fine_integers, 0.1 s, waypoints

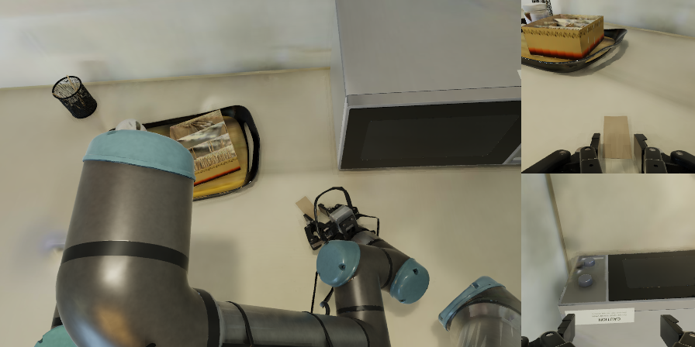R 368 -459 430, 47 0 -88, 3 100 1, 87. L 357 -17 21, 64 51 -57, 62 -79 0, 39. Camera 7 0 876, 47 13 -87, 6 -99 -11
36809,-45943,43022,390,26484,36,8736,35735,-1701,2149,-24069,-8340,-12504,3924

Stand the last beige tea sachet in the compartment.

36810,-45942,43026,390,26484,36,8749,35906,-1706,1845,-24069,-8321,-12506,3903
